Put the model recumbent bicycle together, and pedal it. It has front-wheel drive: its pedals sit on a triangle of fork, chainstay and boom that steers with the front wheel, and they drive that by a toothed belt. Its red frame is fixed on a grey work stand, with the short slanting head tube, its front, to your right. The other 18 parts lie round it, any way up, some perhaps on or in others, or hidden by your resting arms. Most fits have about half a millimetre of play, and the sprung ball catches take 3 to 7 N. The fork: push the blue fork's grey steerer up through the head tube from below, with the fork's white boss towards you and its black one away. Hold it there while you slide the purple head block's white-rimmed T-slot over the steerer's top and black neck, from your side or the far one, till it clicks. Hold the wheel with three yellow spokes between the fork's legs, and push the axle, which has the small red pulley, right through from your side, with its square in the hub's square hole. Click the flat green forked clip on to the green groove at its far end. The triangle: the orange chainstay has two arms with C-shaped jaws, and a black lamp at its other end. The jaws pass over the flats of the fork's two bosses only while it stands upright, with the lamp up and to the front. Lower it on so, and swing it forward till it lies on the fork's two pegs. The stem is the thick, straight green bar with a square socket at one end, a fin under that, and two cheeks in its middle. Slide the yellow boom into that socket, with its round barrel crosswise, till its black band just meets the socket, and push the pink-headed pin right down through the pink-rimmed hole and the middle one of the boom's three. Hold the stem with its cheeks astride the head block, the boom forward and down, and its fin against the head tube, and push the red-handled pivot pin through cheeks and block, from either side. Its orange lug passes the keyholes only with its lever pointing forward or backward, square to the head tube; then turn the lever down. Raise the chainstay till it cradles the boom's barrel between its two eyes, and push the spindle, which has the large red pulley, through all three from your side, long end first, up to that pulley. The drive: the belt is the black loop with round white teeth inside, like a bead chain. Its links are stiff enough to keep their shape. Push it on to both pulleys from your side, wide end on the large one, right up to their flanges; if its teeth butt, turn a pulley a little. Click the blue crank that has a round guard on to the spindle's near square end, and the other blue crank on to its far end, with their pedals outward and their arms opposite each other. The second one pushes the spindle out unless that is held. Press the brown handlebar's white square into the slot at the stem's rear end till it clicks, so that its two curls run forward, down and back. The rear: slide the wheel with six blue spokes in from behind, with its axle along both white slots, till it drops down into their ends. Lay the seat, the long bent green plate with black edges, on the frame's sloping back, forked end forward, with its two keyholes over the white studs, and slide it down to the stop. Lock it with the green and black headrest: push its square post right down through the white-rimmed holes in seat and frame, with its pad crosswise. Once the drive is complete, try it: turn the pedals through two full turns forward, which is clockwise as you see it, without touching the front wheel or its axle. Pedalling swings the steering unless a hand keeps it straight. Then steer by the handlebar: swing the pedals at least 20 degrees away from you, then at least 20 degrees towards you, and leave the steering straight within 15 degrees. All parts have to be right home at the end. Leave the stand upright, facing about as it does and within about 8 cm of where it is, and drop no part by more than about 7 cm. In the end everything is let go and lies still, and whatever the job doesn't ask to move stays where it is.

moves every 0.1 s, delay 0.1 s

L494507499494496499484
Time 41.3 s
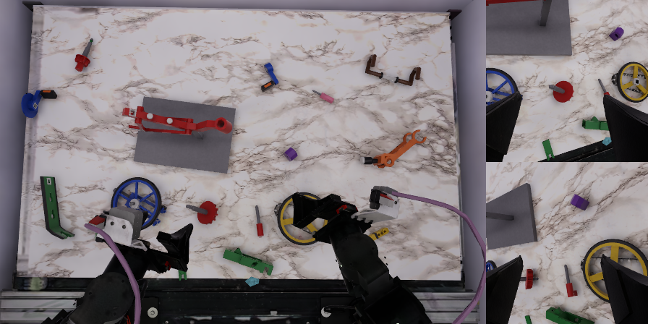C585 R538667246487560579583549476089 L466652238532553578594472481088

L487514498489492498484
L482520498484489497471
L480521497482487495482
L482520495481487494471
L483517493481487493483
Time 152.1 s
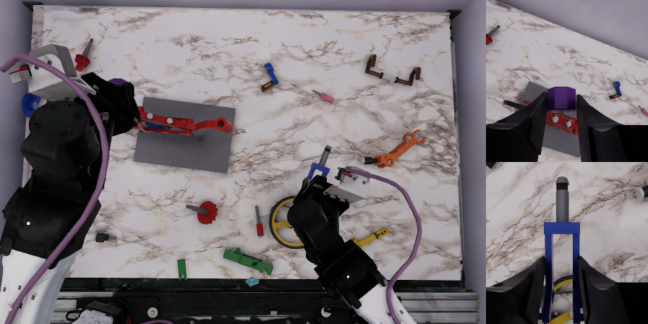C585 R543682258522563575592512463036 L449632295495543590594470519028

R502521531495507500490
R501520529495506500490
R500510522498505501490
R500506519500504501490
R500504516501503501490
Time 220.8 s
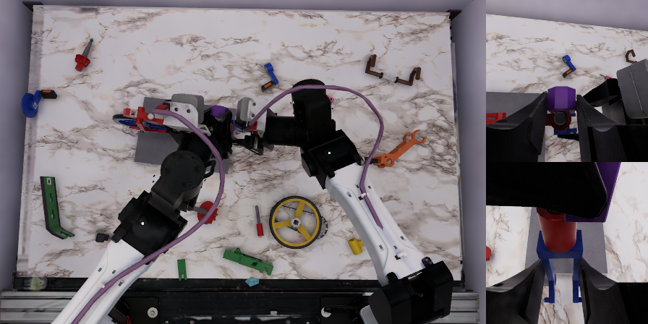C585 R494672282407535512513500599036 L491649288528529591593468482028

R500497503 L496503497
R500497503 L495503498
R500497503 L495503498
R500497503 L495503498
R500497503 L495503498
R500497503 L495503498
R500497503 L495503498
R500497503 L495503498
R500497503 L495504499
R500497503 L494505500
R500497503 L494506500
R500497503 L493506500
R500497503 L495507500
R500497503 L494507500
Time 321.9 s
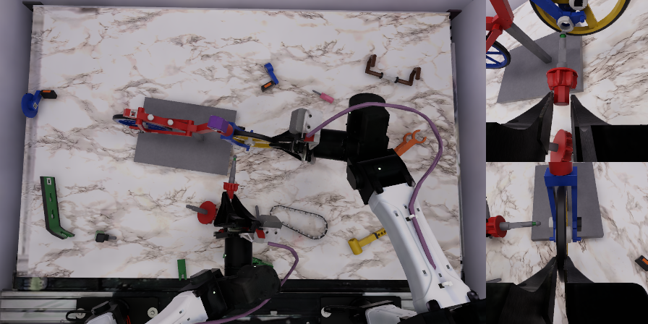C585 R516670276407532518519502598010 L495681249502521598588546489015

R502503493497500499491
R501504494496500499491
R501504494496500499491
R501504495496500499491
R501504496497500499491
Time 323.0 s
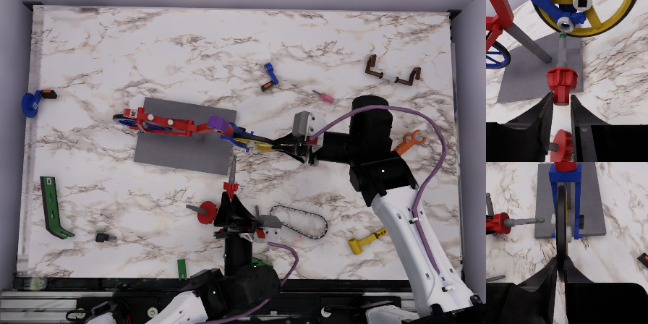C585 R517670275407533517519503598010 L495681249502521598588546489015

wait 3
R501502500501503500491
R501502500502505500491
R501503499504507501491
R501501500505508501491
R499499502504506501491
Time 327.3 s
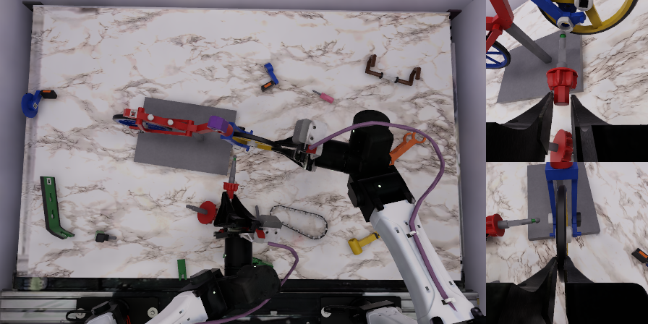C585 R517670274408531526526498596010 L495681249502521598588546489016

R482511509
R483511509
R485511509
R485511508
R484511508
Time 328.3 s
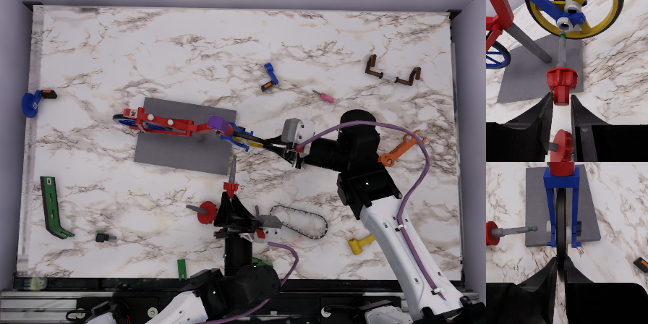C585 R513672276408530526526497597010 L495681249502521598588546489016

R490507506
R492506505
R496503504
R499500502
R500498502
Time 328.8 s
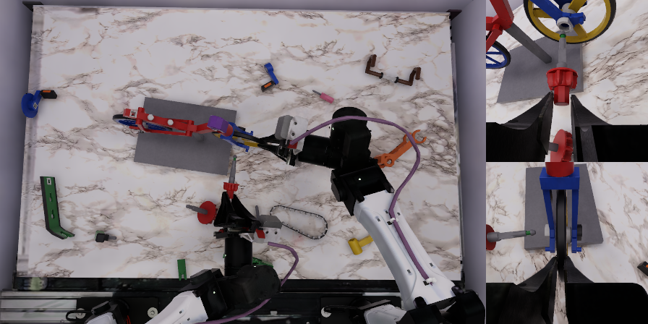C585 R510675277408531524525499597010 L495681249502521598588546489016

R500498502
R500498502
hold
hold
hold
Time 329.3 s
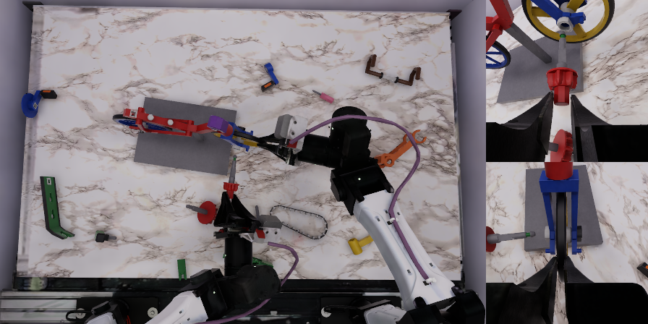C585 R510674277408530525525499597010 L495681249502521598588546489016

hold
R500500501 L498501502500501499490
R498500501500500501491 L497502504500503499490
L496502506500505499490
L494504505500507500490
L494504504500508500490
L496503503500509500490
L497502504500509499490
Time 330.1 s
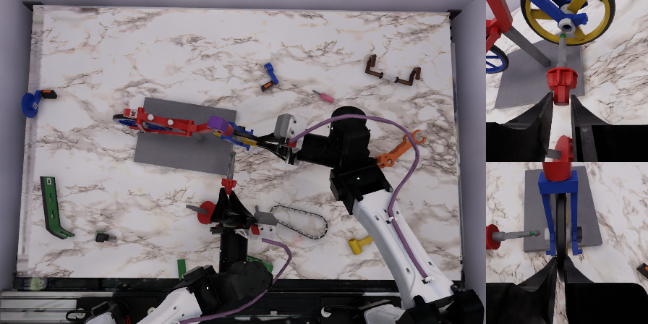C585 R509674277408530525526499597010 L493682251507521598588545484016

L497503504500509499490
L498503502500507500490
L499503500500506500490
L500502498500504500490
L499503498500503500490
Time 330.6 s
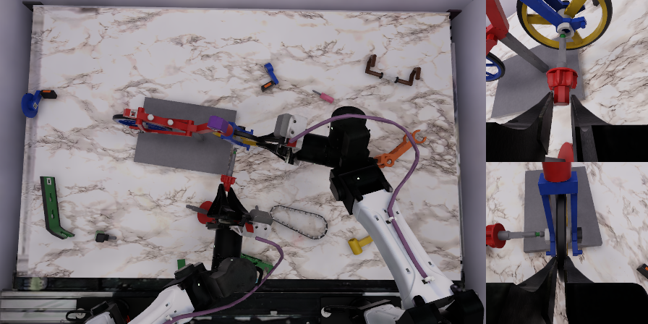C585 R509674278408530525526499597010 L493682253512520597588544480016

L498503498
L497504498
L497503498
L498501499
hold
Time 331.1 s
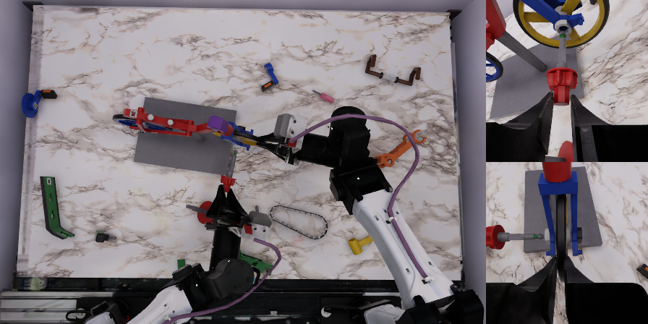C585 R509674278408530525526499597010 L493682252514521597587544478016

hold
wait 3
L500502503
L501502505500498501490
L503502508
L505502509
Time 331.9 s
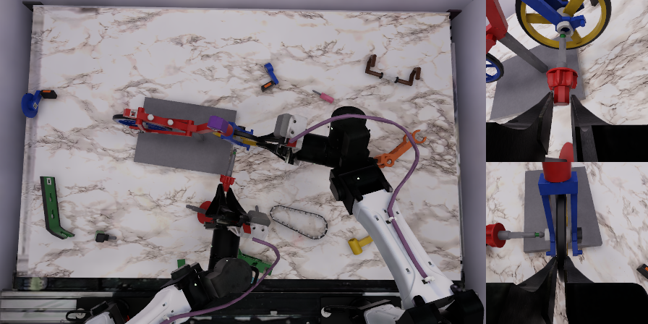C585 R509674278408530525526499597010 L492682253514520597587544478016

L507502510500498501490
L509502511500498500490
L510501511
L510500512
L510500514
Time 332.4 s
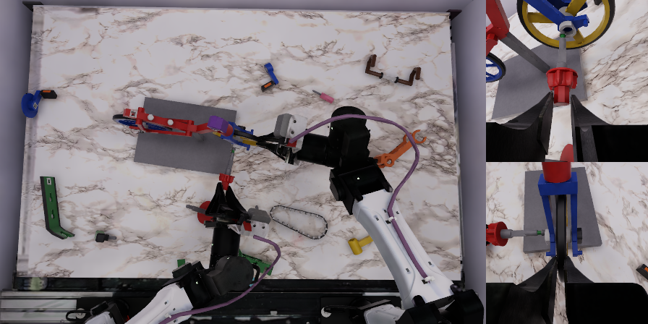C585 R509674278408530525526499597010 L492682253512520597587545480016

L509500515
L510499516
L510498517
L511497518501500497490
L512496519501500496490
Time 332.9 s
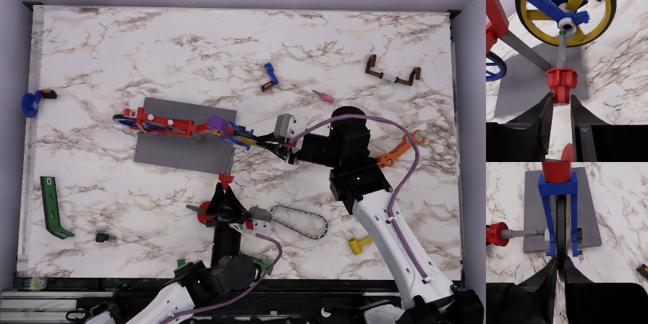C585 R509674278408530525526499597010 L492683254511521597586547480015

L512495519501500496490
L513493519501500495490
L514491518501500494490
L514490518502501493490
L515490517502501493490
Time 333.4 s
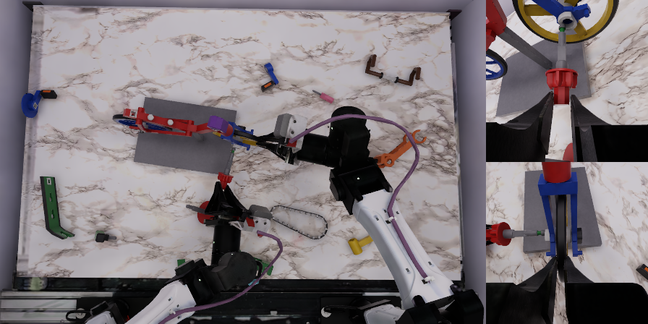C585 R509674278408530525526499597010 L491685254509523597585549481015

L515489517502501492490
L515489517502501492490
L515489517502501492490
L513491507497498493490
L512492499492496494490
L511492496491495494490
L510492492493496494490
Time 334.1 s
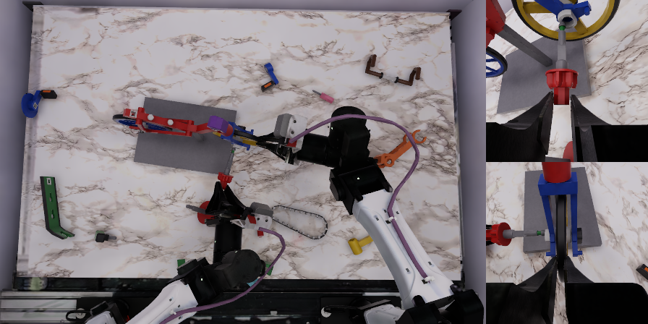C585 R509674278408530525526499597010 L491685254506527596585549481015

L508495488495498495490
L504496487497499496490
L503497485498499497490
L502496489
L501498493
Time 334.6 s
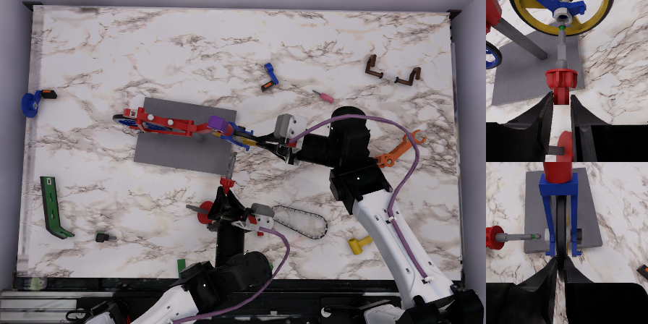C585 R509674277408529524525499597010 L493684251507531595587544479015

L500499496
L500499499
L501498501
L502498504
L502497506
L504497507
L505497509
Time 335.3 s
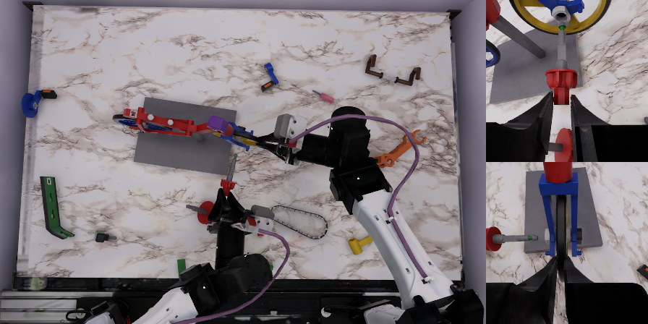C585 R509674277408529524525499597010 L492684251507532595588543480016

L506497508
L507498506
L507500504
L507500503
L506501503
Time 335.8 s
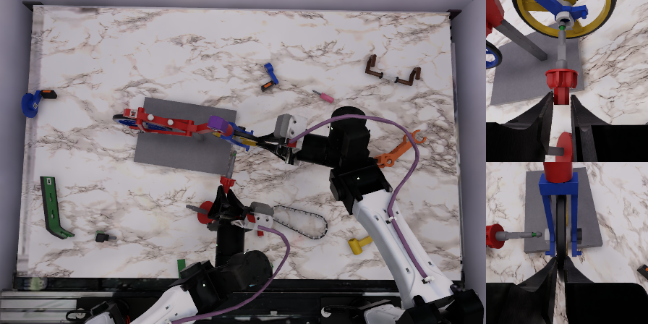C585 R509674277408529524525499597010 L493683252506531595588542481016

L502502501
L500502500
hold
hold
hold
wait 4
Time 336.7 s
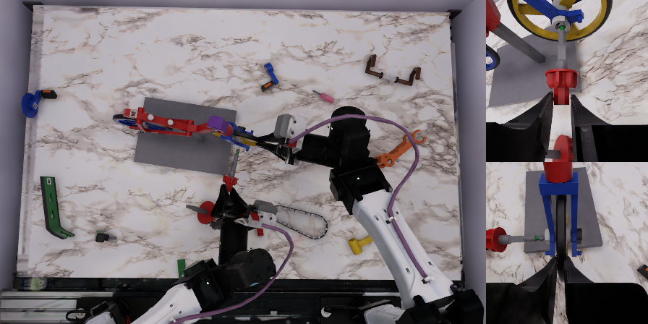C585 R509674277408529524525499597010 L494683253506531595588543480016

hold
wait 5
L498500498499500501490
L495501496497500502490
L494501494496501503490
L493500492495501502490
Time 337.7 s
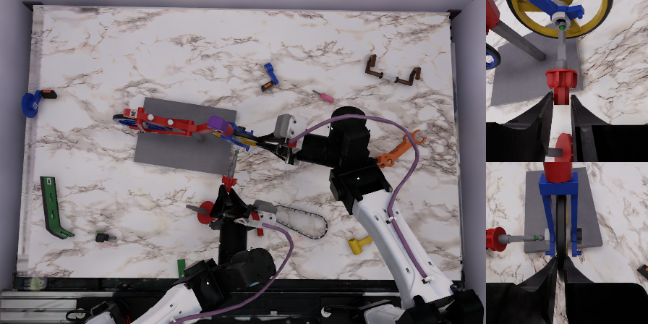C585 R509674277408529524525499597010 L493684252505533594586546479016

L496497493496501500490
L498494495498501497490
L501491499499500495490
L503490502500500494490
L504490503500500494490
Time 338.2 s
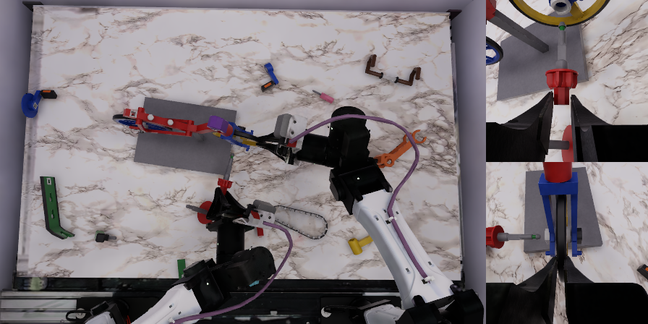C585 R509674277408530525525499597010 L491686251503537593584550478016

L504491504500501494490
L503493505500500495490
L502494506500500495490
L503494504500501495490
L503495503500501496490
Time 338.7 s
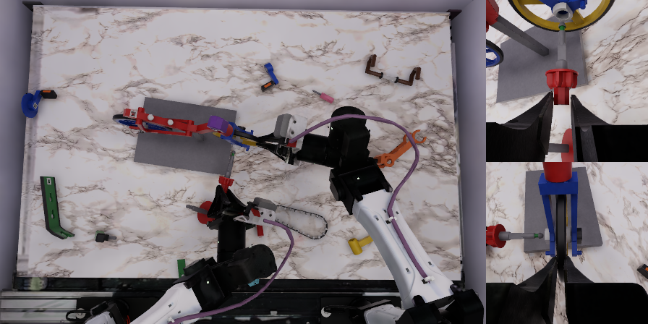C585 R509674277408530525525499597010 L492684252503536593585548478016

L503496501500501496490
L503496501500501496490
L503496501500501496490
L503496501500501496490
L502496501500501497490
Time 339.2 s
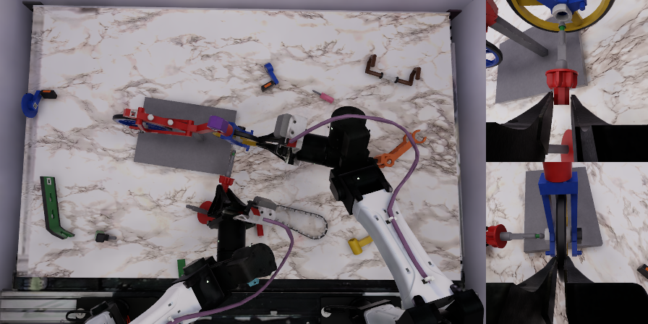C585 R509674277408530525525499597010 L492684253504537593585547477016

L502495501501500497490
L501495501501500497490
L501495501
L501495501
L500496500
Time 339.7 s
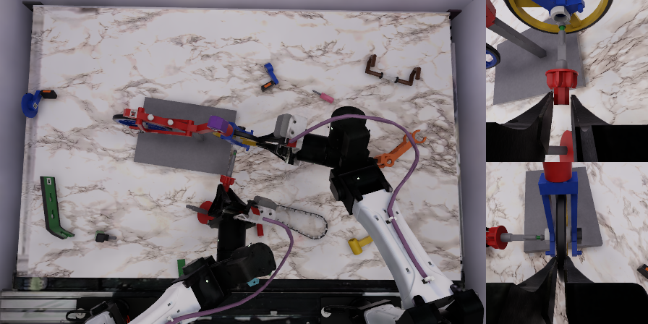C585 R509674277408530525525499597010 L492684253505537593586546477016

hold
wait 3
L500501502
L501501505
L501501508
L503501510
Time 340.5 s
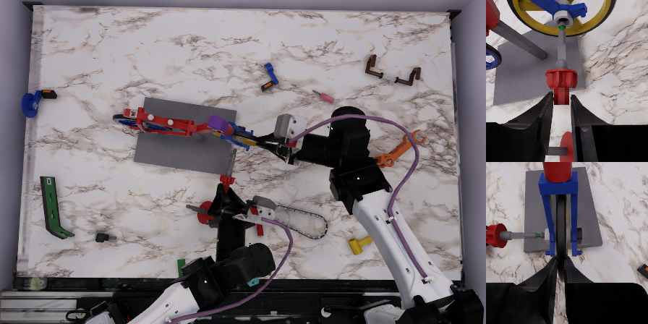C585 R509674277408530525525499597010 L492683254505536593587545478016

L504501510
L505502511
L505502512
L504502514
L504501514501499502490
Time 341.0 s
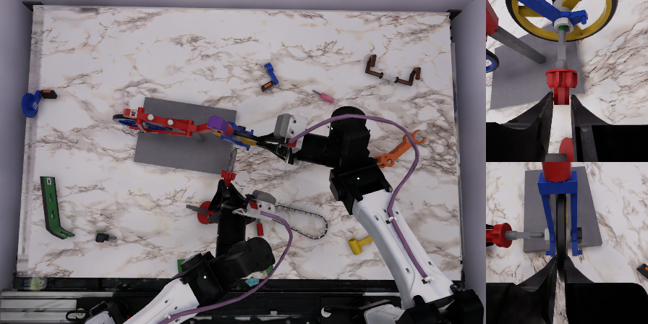C585 R509674278408530525526499597010 L493683256506537593587543477016

L504502513
L505502513502499502490
L505501514502499502490
L505501512
L504500510
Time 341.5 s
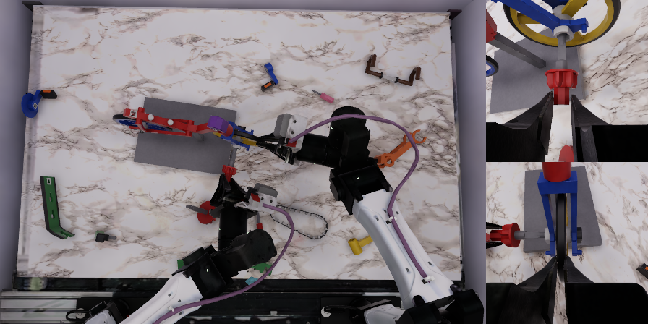C585 R509674278408530525526499597010 L494683259506538592587543477016

L503500507
L503500506
L503500506
L503500505
L502500503
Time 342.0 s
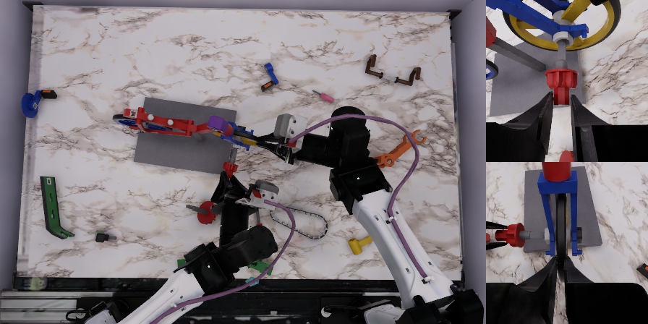C585 R509674278408530525526499597010 L494683261505537593587544478016

hold
hold
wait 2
R500499499 L501499501
R501499499 L502498502
L503498504
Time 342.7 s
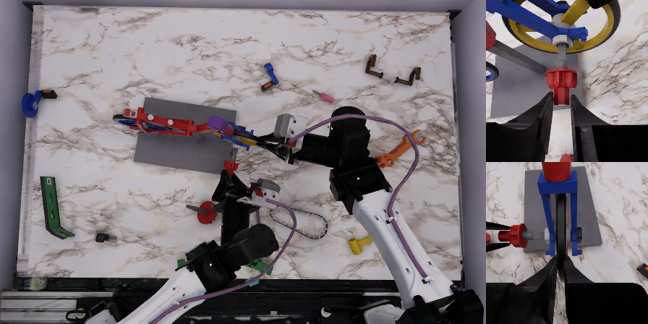C585 R509674278408530525526499597010 L495683261505536593587545478016

L503498506
L504498507
L504498509
R500500500 L500500500500500500490
hold
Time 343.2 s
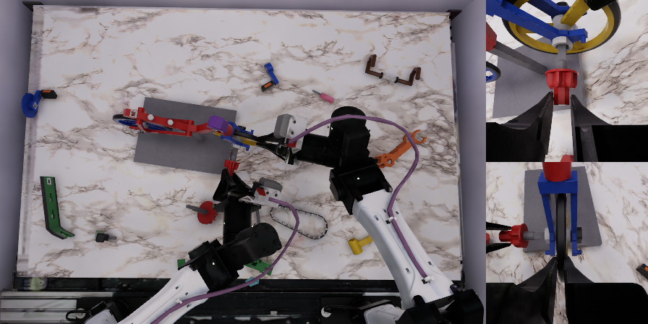C585 R509674278408530525525498597010 L495683261503536593586546479016

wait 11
R500500500500500500516
R500500500500500500516
R500500500500500500515
R501501502 L498502499
R501501503 L498502500
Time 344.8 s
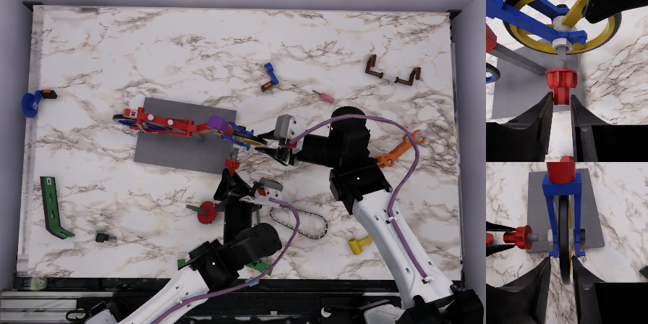C585 R509674277407529523524500597025 L495683262504535593587546479016

R502501503 L498502500
R502501503 L498502499
R508499501 L498502499
R513497500 L498502499
R517496499 L498502499
R518495497 L498502499
R517492495 L498501499
R514489493 L499502499
R510488492503498500500
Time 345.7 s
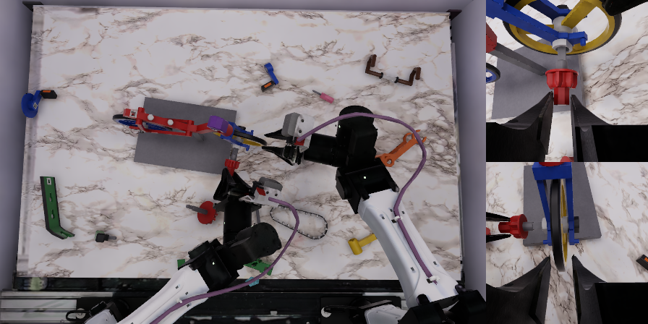C585 R514675277408531525527500596025 L495683262504535593587546479016

R507489493502498500500 L500501498500501500490
R504491494 L501501498500502498490
R503493494 L502500499
R503492495 L503499501
R503491496 L503498502
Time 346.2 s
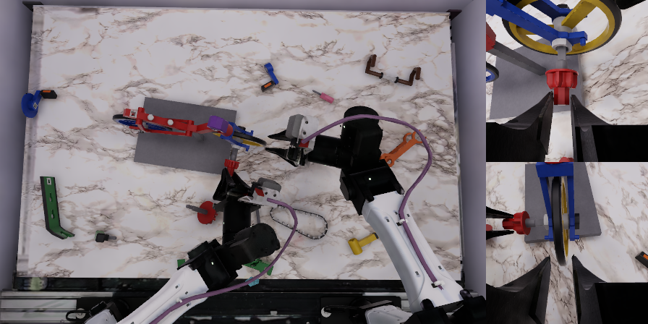C585 R515674277408531525526500597025 L495683262504535594587545480016

R502492496 L503498503
R502494497 L503498502
R501497499 L503498502
L503498501
R500503500 L503498501
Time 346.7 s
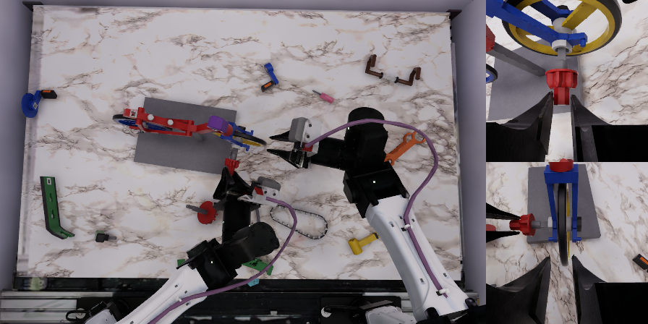C585 R515672275408530524525498597025 L495683262505535594588544479016

R500502501 L502498501
R499502501 L502498501
R499502501 L502498501
R500502501 L502498501
L502498500
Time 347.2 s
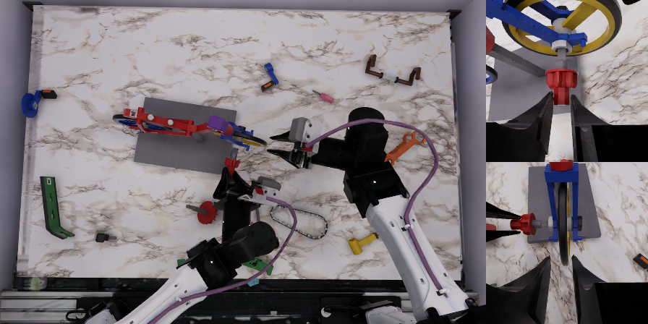C585 R515672275408530524525498597025 L495683262505535593587544479016

L502499500
L502499500
hold
hold
hold
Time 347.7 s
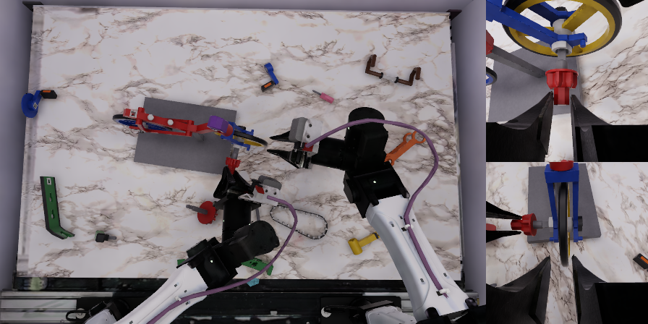C585 R515672275408530524525498597025 L496683263506536593587544478016

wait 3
L501499501501499502490
L501499502501498504490
L502499503502498505490
L501501505502496506490
L500501507502496505490
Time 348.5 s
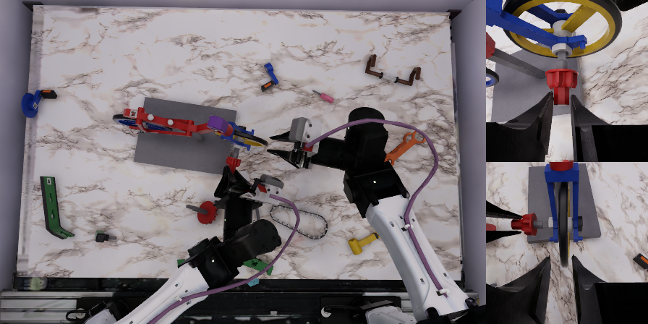C585 R515672275408530524525498597025 L496683263505536593586546478016

L501501508502497504490
L500501508502497502490
L500501509502498501490
L502500509
L502500510
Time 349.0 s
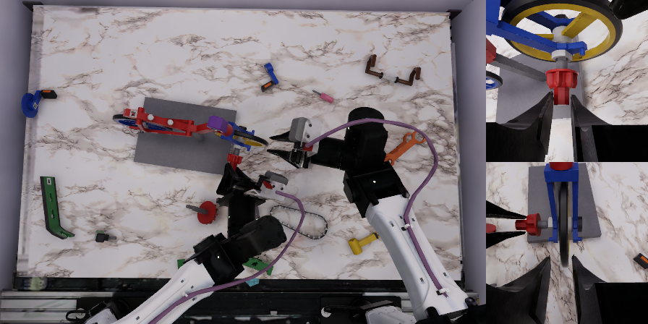C585 R515672275408530524525499597025 L497682265503536593584549479016

L503500511
L503500512
L503500512
L500500500500500500490
hold
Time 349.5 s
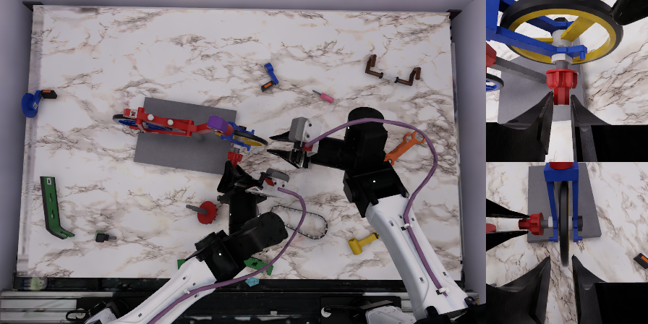C585 R515672275408530524525499597025 L497683266502536593584551479015

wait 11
L501500502500499499490
L502499503500497497490
L502499504500497497490
L502499505500497498490
L502499506
L503499507
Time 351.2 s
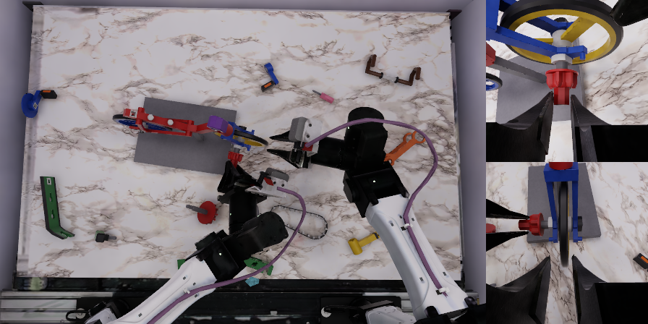C585 R515672276408530524525499597025 L497683266502536593585549479015

L503498509501498499490
L503498511
L504497513502498498490
L504496515502498498490
L504496515502498498490
L505495514502498498490
L505495514502498497490
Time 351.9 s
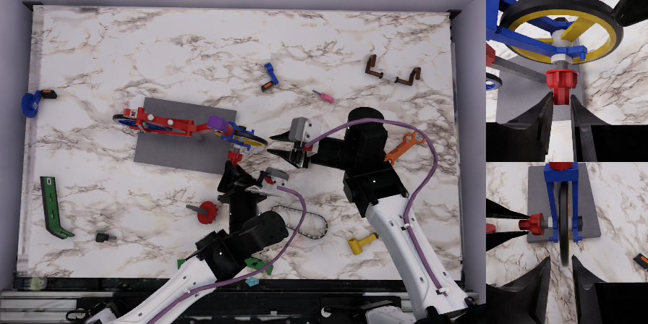C585 R515672276408530524525499597025 L497683266501537593585549479015

L505495514502498497490
L504496512502498498490
L503496508502498499490
L503496507502498499490
L501497504
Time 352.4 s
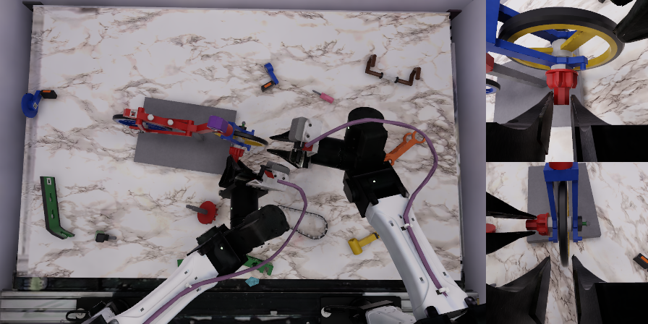C585 R515672276408530524525499597025 L498682269501537593586548480015

L502497504
L502496504
L500503498499500502490
L497510493497501504490
L499505496498501502490
L500501499500500500490
L500501499500500500516
L500501499500500500516
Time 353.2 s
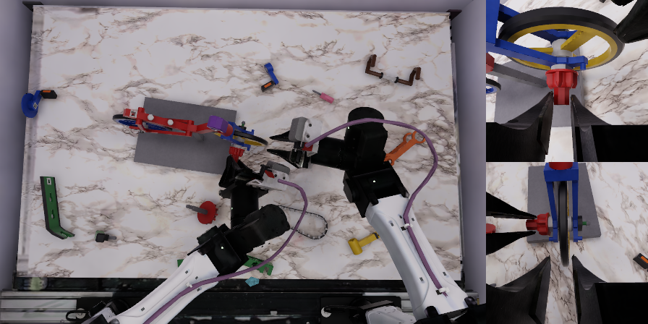C585 R515672276408530524525499597025 L498682269501537593585548480016

L500501499500500500515
L497505497
L495509495497500504500
L495509495497500504500
L495509495497500504500
L495505486497500504500
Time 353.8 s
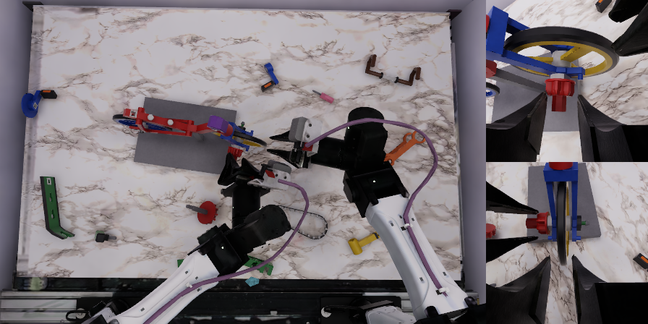C585 R515672276408530524525499597025 L499681270502535594587546481030

L496501478497500504500
L493497465495499502500
L491493455494497499500
L484494453490494496505
L477500456486490494505
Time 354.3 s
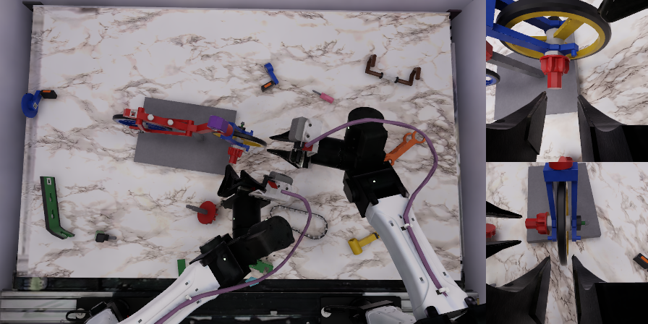C585 R515672276408530524525499597025 L499681261502540592585547478031

L471509459482488494507
L471513460479487494500
L475511459478488492506
L478508457478489490500
L479508455478489490500
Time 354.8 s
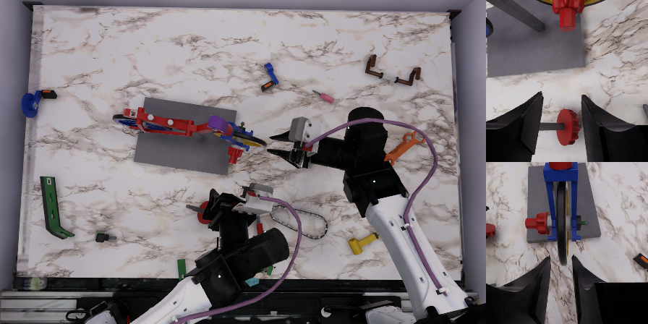C585 R515672276408530524525499597025 L489685247492560580591538481041

L479508455478490490500
L480509455477489490500
L479510454477489491500
L477511454476489491500
L476513453476489492500
